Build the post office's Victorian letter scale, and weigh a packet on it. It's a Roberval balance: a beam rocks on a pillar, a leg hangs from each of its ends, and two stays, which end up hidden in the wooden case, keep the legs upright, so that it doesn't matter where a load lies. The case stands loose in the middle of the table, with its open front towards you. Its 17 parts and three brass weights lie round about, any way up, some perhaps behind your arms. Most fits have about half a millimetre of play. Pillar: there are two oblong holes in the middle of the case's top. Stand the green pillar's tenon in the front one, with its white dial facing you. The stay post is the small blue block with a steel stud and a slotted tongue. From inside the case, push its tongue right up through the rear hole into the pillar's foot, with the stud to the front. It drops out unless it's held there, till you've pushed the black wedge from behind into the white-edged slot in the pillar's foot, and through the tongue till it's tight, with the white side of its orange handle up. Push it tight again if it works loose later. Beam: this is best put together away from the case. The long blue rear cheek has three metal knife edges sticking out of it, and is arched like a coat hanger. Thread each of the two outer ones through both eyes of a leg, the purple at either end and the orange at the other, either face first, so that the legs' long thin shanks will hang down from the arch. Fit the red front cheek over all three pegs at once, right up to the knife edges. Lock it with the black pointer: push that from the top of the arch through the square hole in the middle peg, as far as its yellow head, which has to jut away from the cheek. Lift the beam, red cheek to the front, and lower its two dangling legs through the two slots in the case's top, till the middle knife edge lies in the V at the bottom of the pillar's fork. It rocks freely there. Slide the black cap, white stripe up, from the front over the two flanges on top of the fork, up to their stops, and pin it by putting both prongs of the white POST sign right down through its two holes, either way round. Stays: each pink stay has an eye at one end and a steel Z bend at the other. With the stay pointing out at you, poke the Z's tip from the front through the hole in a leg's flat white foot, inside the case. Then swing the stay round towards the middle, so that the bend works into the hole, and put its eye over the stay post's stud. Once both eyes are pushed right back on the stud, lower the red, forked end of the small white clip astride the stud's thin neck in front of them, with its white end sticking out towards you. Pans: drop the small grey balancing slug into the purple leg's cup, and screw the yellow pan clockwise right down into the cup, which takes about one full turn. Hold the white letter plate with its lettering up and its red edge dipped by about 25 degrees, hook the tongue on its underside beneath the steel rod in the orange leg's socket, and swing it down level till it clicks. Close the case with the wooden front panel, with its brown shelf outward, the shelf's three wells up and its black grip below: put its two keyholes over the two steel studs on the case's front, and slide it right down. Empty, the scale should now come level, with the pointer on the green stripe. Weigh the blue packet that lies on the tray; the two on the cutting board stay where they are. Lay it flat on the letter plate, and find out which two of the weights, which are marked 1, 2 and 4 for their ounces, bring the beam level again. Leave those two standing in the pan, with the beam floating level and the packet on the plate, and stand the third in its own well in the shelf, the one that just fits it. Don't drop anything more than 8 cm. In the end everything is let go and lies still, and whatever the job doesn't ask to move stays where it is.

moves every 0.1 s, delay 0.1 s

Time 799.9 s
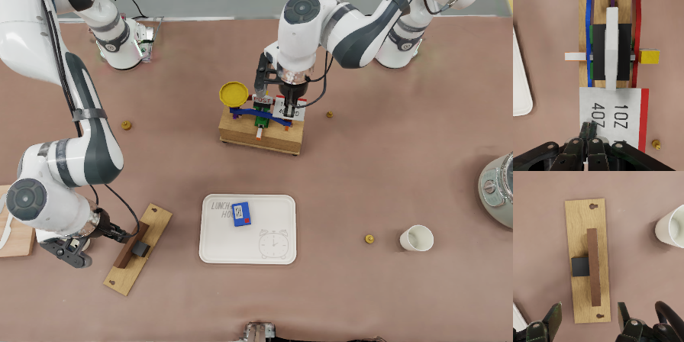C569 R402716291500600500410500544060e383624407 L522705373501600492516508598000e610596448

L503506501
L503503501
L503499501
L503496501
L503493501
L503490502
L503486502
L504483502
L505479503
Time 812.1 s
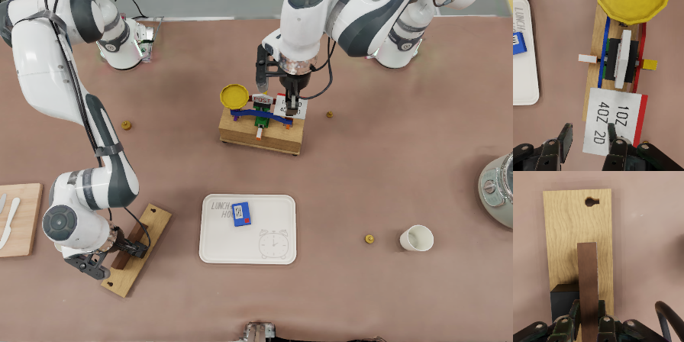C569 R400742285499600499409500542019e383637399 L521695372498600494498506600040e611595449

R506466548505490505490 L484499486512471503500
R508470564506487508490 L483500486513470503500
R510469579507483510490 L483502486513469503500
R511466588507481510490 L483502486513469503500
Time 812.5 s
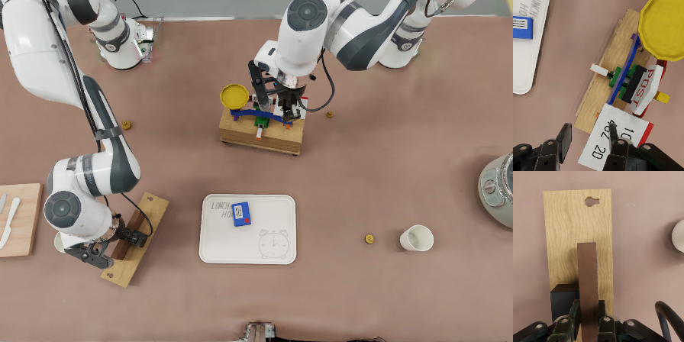C569 R402736294494600501406494534019e383628404 L517695369494600503471495596040e608598444

R510464592507479510490 L483504485513469503500
R508463594506479511490 L484506486513469503500
R506464593506478511490 L484508486513469503500
R505465593506478511490 L484510486513469504500
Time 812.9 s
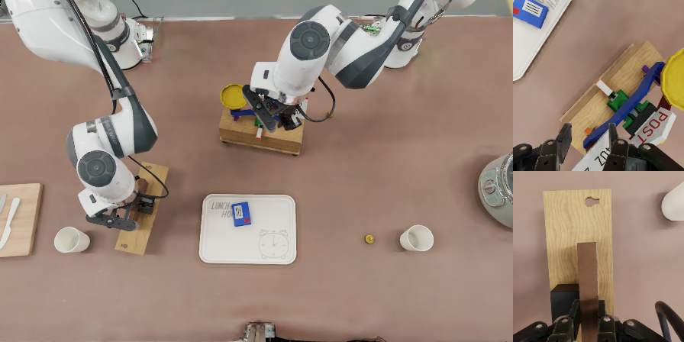C569 R408727320480598505403480512019e386612420 L511698364486598513438481577040e603602437

R505466591506478511490 L484512486513469504500
R505466589505478511490 L484514485512469504500
R505467588505478511490 L484516485511470504500
R505467587504477511490 L483517485511471504500
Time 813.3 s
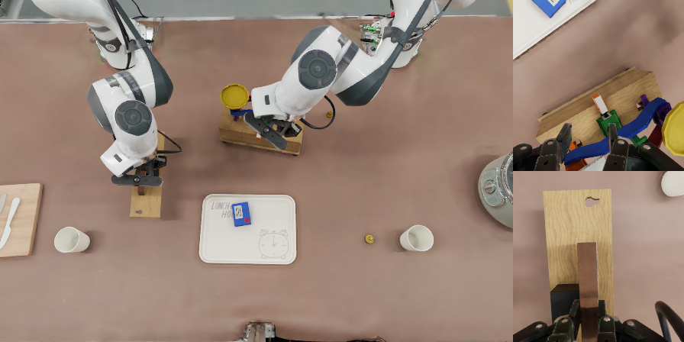C569 R413721341469595504405469492019e385602434 L507702361478596519420471553040e601605433

R506467587504477512490 L484517487510474504500
R506467586503477512490 L485516488509477504500
R507468586503476513490 L487515490507481503500
R508468585502476513490 L489513492506484503500
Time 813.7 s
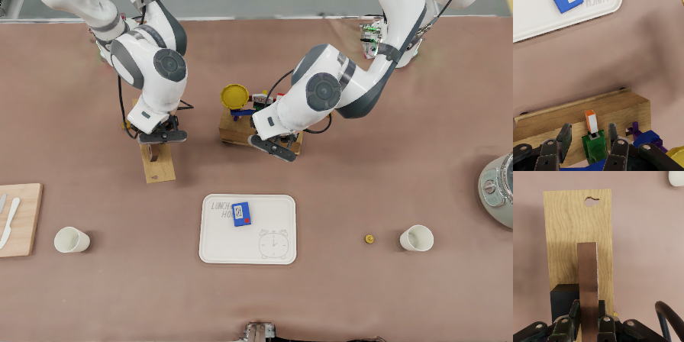C569 R419713370455589498416457467019e382594451 L502709358469593521410464524040e598608429

R509470584501475513490 L489516497504490502500
R510471584501475514490 L489520501503494501500
R511473583500474514490 L490519503502498501500
R513474583499474515490 L490517505
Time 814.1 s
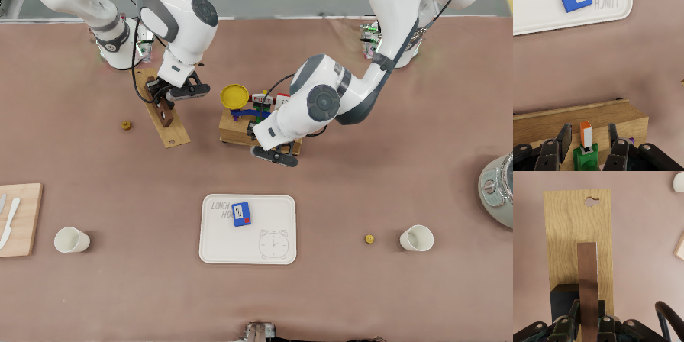C569 R424708392445583488431447450019e379592464 L500714357466592521409463516040e597610427

R519477580497473516490 L492510504
R523479577495473516490 L494503503
R531485570492474516490 L496499502
R537490563490474516490 L496496501
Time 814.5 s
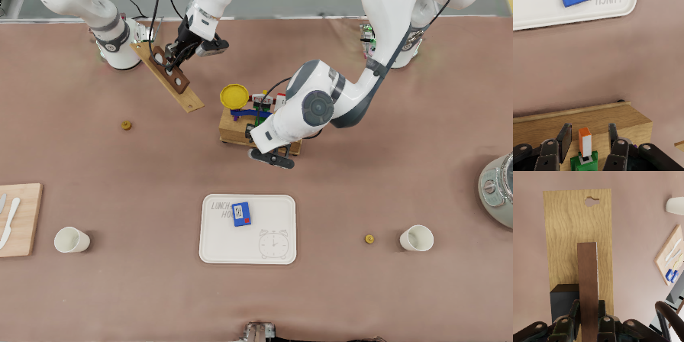C569 R432703417439572468458436436019e378591473 L498718358466592521408463515040e595612426

R548498550488475516490 L497497501
R558507541487476516490 L498497501
R570518527485479515490 L498497501
R577527516483481513490 L498497501
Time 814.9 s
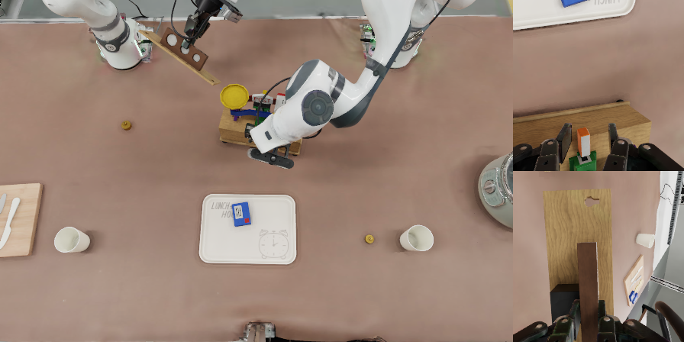C569 R447701434446554435491420441019e390595472 L498718358466591521409462515040e595612426

R582537502480484510490 L498497501
R584542493478486508490 L498497501
R582545484477488504490 L498497501
R579545477476489502490 L499497501
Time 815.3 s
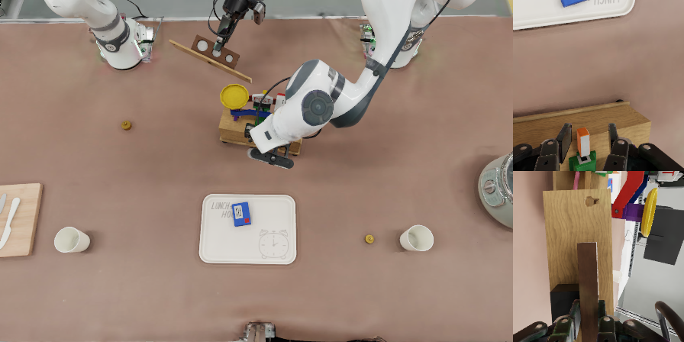C569 R469709433459537416505409458019e413605464 L498718358466591521409462515040e595612426

R573542473476491499490 L500498500
R569538471476492497490
R560532473478493495490
R554527474479494494490
